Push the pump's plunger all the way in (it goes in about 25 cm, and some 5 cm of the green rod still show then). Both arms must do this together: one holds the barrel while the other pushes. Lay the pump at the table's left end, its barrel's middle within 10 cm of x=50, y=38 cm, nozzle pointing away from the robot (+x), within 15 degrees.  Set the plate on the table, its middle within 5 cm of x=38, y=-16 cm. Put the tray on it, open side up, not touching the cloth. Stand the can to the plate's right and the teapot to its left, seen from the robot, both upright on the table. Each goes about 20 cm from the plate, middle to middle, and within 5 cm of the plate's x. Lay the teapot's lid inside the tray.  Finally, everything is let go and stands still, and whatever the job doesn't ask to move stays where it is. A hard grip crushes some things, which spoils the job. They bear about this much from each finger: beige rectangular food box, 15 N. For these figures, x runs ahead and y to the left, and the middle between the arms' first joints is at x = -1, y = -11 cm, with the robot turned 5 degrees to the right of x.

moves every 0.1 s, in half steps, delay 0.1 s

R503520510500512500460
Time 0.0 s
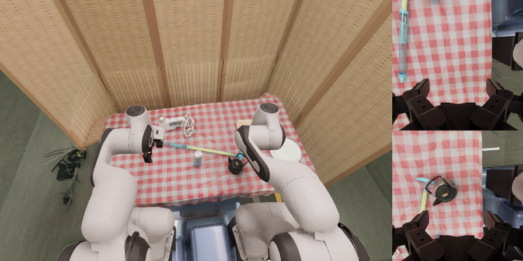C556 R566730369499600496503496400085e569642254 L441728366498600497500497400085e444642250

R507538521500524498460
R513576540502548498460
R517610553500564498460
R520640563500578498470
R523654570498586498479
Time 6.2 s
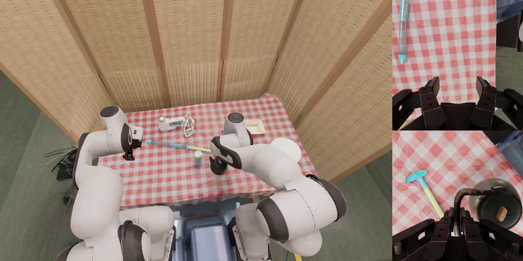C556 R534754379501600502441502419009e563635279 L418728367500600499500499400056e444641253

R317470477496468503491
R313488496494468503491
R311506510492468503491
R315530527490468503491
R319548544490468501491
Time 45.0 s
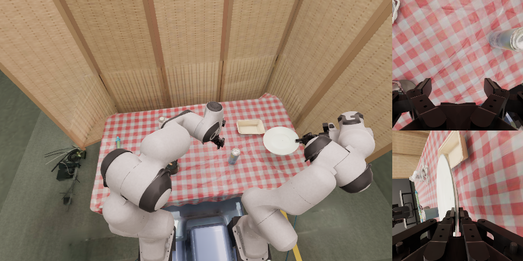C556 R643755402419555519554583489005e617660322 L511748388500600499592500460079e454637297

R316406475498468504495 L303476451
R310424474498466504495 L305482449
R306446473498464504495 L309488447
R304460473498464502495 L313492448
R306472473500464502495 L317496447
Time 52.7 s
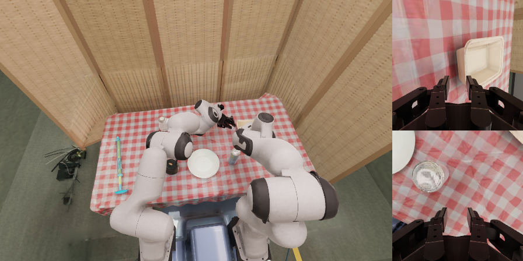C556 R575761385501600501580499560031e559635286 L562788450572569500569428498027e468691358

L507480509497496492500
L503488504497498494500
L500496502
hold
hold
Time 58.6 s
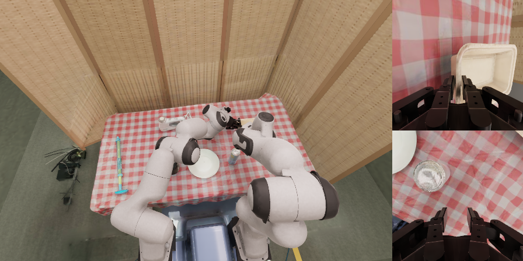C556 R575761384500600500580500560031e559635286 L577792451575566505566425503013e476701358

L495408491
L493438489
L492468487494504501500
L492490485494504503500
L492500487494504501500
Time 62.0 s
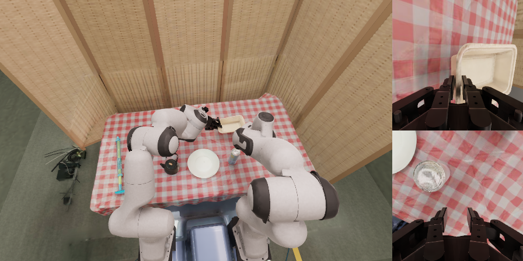C556 R575761385500600500580500560031e559635286 L533782439571570511568428515013e453668349

L352490344503488510500
L363490337505488511500
L370490332504488513500
L384490332504488513500
L398490334504490513500
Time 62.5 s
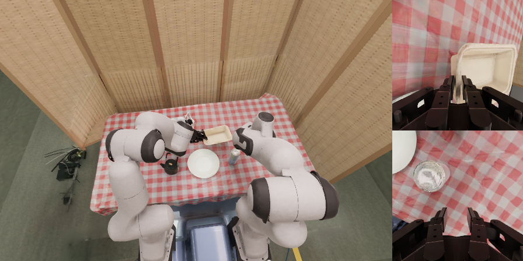C556 R575761385500600500580500560031e559635286 L509782414567572517569431523013e445652334

L416490340504490513500
L429490348505492511500
L441494361505494509500
L448496372505496507500
L457510396505496505500
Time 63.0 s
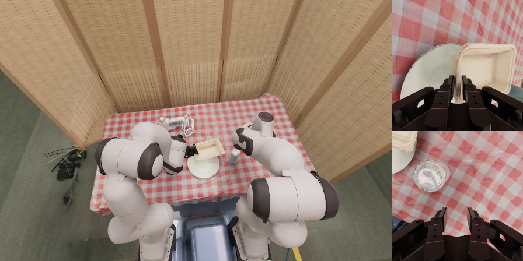C556 R575761385500600500580500560031e559635286 L496783389561576521571435529013e446642318

L464524415506498503500
L477536443506500501500
L488544466506502499500
L496542485506502499500
L499544494
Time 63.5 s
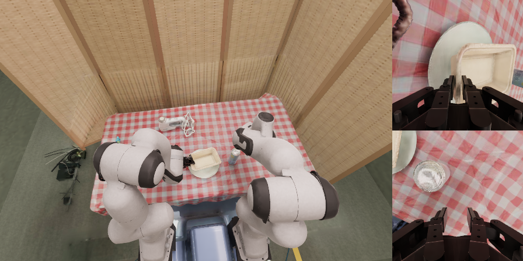C556 R575761385500600500580500560031e559635286 L492788378560577522571436530013e447640314

L498534500
L497524506
L499516508
L499510508
L497510506
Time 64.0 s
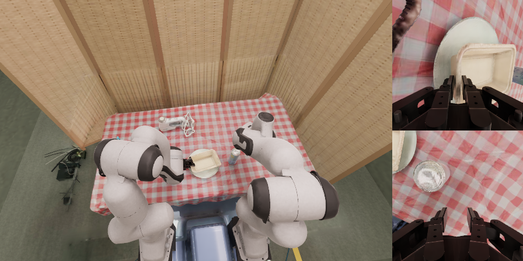C556 R575761385500600500580500560031e559635286 L492791377561576522571435529013e446642318

L497510506
L498510504
L498508502
L500504500
hold
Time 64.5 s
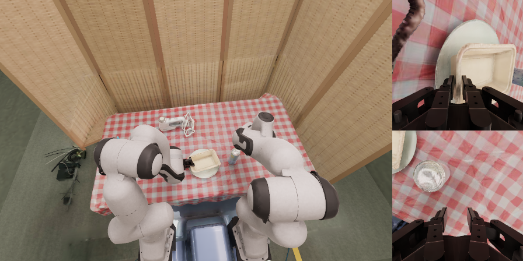C556 R575761385500600500580500560031e559635286 L492793378560576523571435528013e445643320

hold
hold
hold
hold
hold
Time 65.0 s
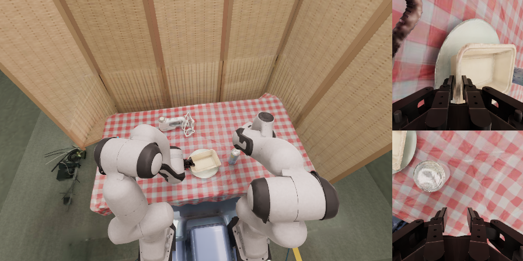C556 R575761385500600500580500560031e559635286 L492793378560576523571436528013e445643320

hold
L500498500500500500517
L500498500500500500517
L500498500500500500514
L500498500500500500506
L487482494
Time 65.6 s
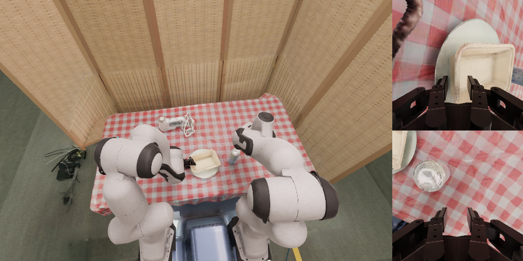C556 R575761384500600500580500560031e559635286 L492793378560576523571436528030e445642319

L473464489
L446438483493494505500
L427414473485488510500
L425416474476478517500
L431426475469472522500
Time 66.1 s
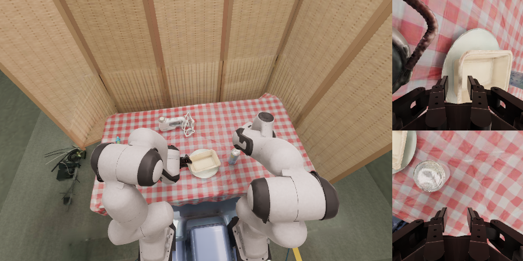C556 R575761384500600500580500560031e559635286 L483785379555581522573441535030e447639310

L441442476464466526500
L444456479464464528500
L444464483466460532500
L440470484465458534500
L437472488467454538500
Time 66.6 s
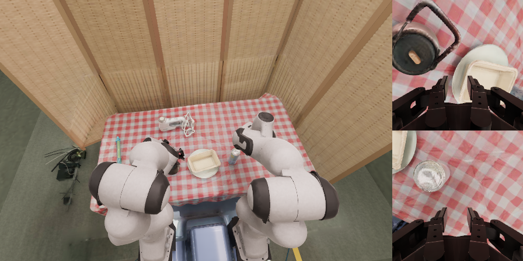C556 R575761384500600500580500560031e559635286 L473776379536592514570463560030e454636293

L433472487469452538500
L433470487471450541500
L433468487470448543500
L441470490475454537500
L451472492480460534500
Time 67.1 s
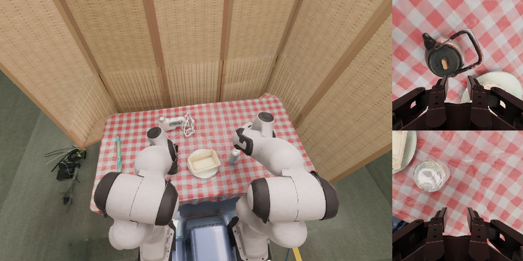C556 R575761384500600500580500560031e559635286 L462772380510599506555490583030e460636286

L467482490485474522500
L477488487490484515500
L486494486493492509500
L490496485493494507500
L490498485493496505500
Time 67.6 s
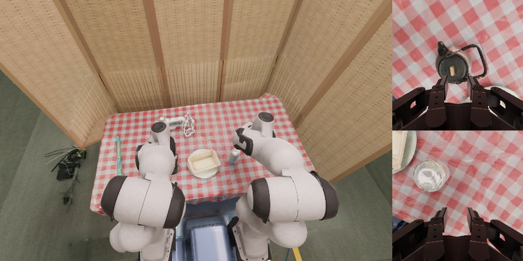C556 R575761384500600500580500560031e559635286 L459769381503600503547496588030e464637285

L490498485493496505500
L491496489495498505500
L495496493
L498498498
hold
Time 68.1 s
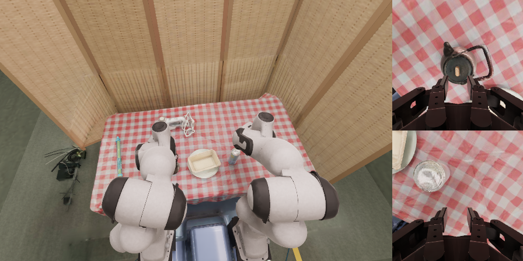C556 R575761384500600500580500560031e559635286 L457769379500600500545500589030e465637284

hold
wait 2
L502522500500498498500
L504542499500494498500
L504564499500492498500
L506578499500492498500
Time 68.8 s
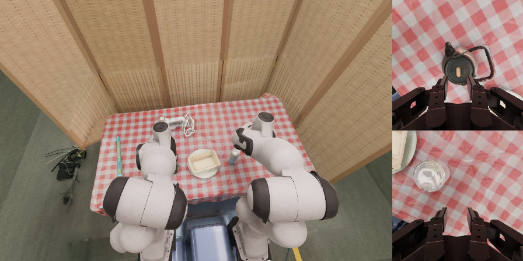C556 R575761384500600500580500560031e559635286 L457772378498600500544501590030e464637287

L508580501501494496500
L512574503501496492500
L513562506503496490500
L515552506503498490500
L515536506503498490500
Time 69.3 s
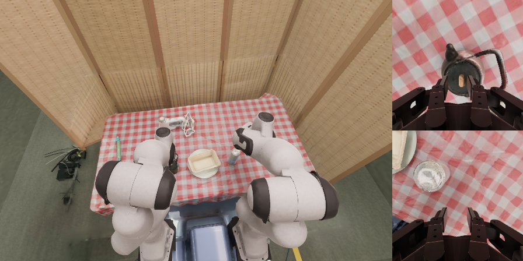C556 R575761384500600500580500560031e559635286 L456782378496600499541503591030e456637297

L516524504503498490500
L515516506503500492500
L513510506505500495500
L511508507505500495500
L511506507505500495500
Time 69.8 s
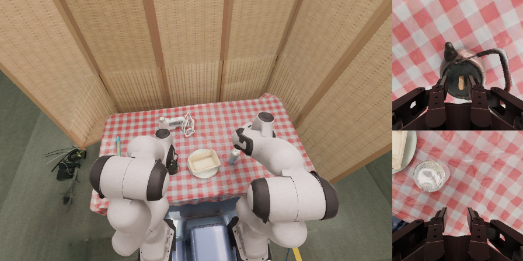C556 R575761384500600500580500560031e559635286 L457785378498600499541502591030e451637302

L510508503
L506506499
L502506498
L498504498
hold
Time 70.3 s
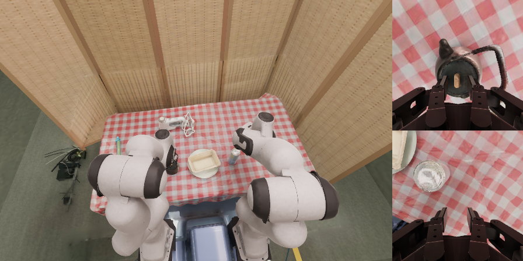C556 R575761384500600500580500560031e559635286 L459785379501600500541500591030e450637303

hold
hold
hold
hold
L498498500500500502470
L498498500500500502470
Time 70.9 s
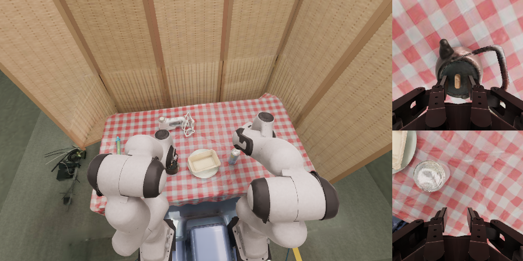C556 R575761384500600500580500560031e559635286 L458786378501600500541500591027e449637303

L498498500500500502473
L498498500500500500482
L498498500500500500491
L498498498500500500492
L498478498500500500492
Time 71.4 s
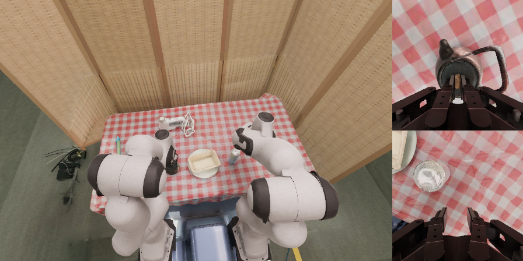C556 R575761384500600500580500560031e559635286 L458786379501600500541500591008e451637302

L498456498500500500492
L504426499
L512400500499506504492
L553408509501512504492
L593426514503518504492
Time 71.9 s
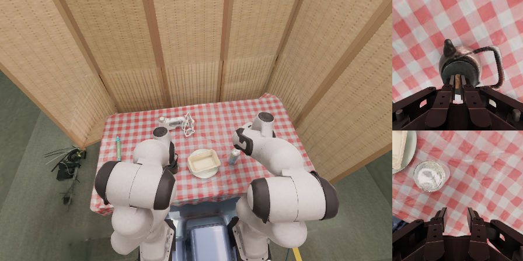C556 R575761384500600500580500560031e559635286 L459777379501600499540500592008e459637294

L639458516502524502492
L671482516498526498492
L682498515497524496492
L683504519495524495492
L649506521493518491492
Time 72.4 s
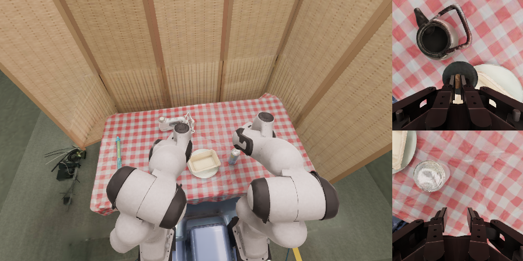C556 R575761384500600500580500560031e559635286 L485773380494600503555501584008e462638292

L620506525494512487492
L597504527492508483492
L590508522492506481492
L587534513490506483492
L584558507489506489492
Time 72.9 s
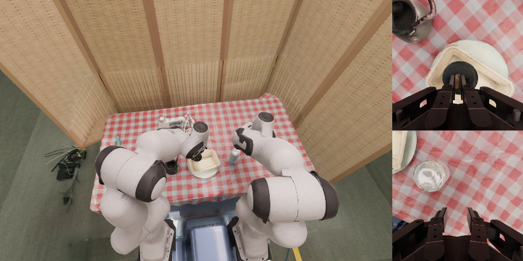C556 R575761384500600500580500560031e559635286 L500774384496600504561499579008e450638308

L566580500491504491492
L549590498491502493492
L530588502491500493492
L520580505493500495492e513544574
L515564508495500495492e523534555
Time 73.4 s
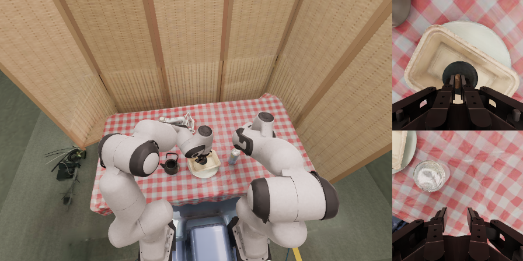C556 R575761384500600500580500560031e559635286 L508787384499600501563500577008e444646326

L515550510
L515530510
L513518510
L511510511
L509508509
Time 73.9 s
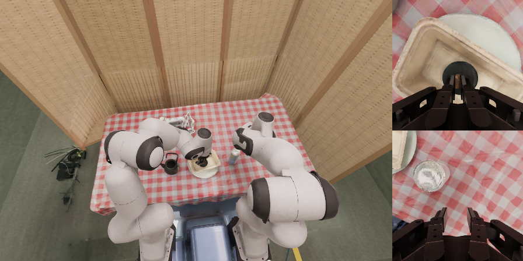C556 R575761384500600500580500560031e559635286 L508793384500600500563500577008e446649331

L509508509
L509508507
L509508507
L507508505
L506506503
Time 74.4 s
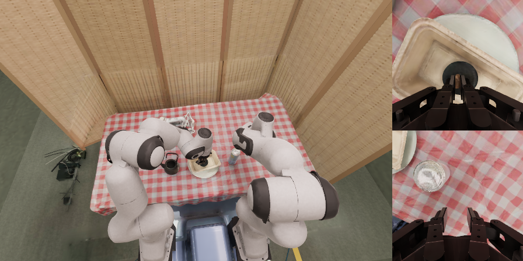C556 R575761384500600500580500560031e559635286 L509793385500600500564500577008e446649332

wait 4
L498496500
L498496500
L498496500
L498498500
L498498500
L498498500
L498496500502500502524
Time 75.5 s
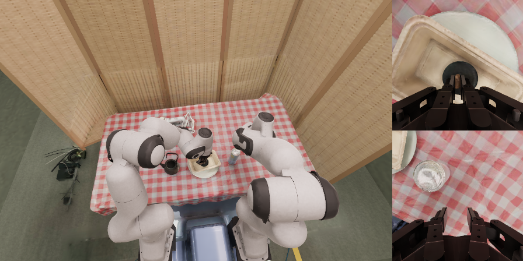C556 R575761384500600500580500560031e559635286 L510794385501600499563500577008e446650333

L498496500502500502524
L498498500502500502523
L498498498502500500515
L496476498500500500506e520478466
L496454498e521466446
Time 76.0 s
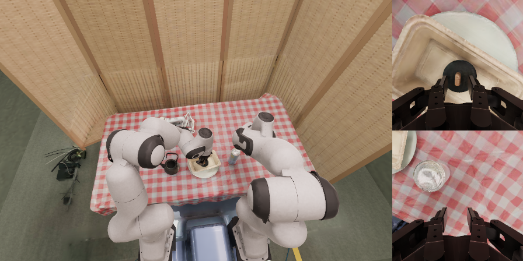C556 R575761384500600500580500560031e559635286 L510794385501600500563500578032e447649330

L496412498
L493380495
L485358488
L476348485499504506500
L470372482499504508500
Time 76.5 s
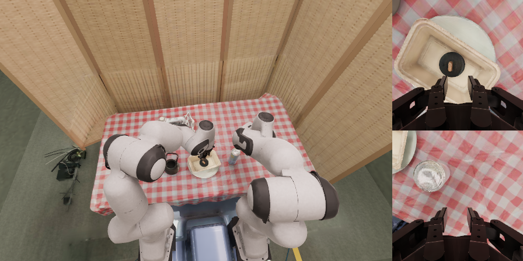C556 R575761384500600500580500560031e559635286 L513774387504600500562498579032e450642317

L468398482499504508500
L474440483499504506500
L480472483496504503500
L484496482494504501500
L488508482492504499500
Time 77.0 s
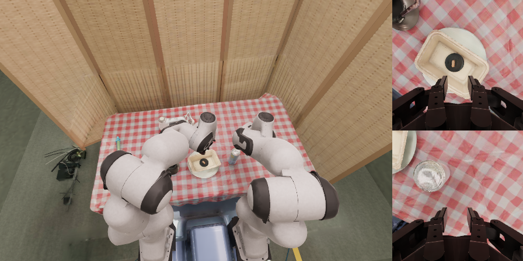C556 R575761384500600500580500560031e559635286 L511760387499600504562497579032e456637299

L490510483490504499500
L492508485492504497500
L493506489494504499500
L497502494
L499500496
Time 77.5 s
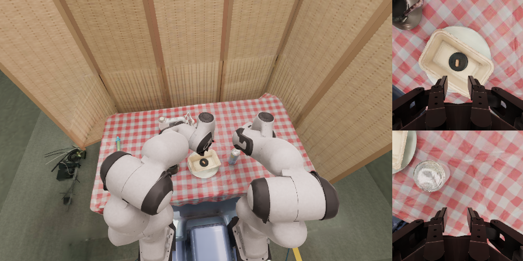C556 R575761384500600500580500560031e559635286 L509761385500600500563500578032e456637298

hold
hold
hold
hold
hold
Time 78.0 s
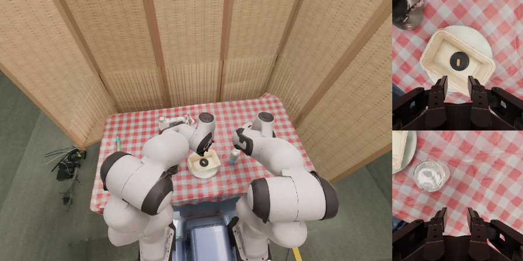C556 R575761384500600500580500560031e559635286 L510761385500600500563500577032e456637298

hold
hold
hold
hold
hold
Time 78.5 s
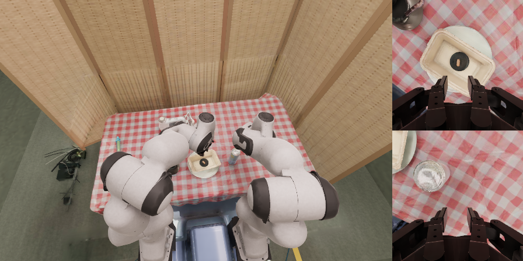C556 R575761384500600500580500560031e559635286 L510761385500600500563500577032e456637298

hold
hold
hold
hold
hold
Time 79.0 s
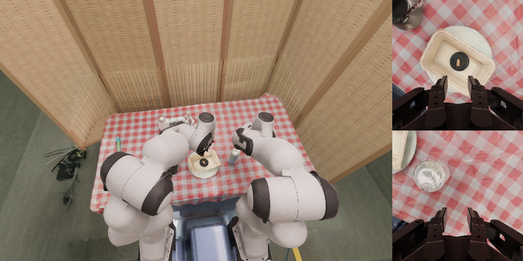C556 R575761384500600500580500560031e559635286 L510761385500600500563500577032e456637298

done
